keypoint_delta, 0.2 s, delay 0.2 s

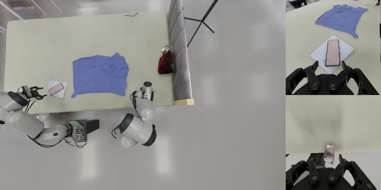R 17 1268 35, -4 91 -42, 100 2 -5, 77. L -1071 1242 158, 53 78 34, 52 2 -85, 89. Camera 1315, -1 100 10, 100 1 0

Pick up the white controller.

R500512496494500503503498497 L496470490503495506507498497
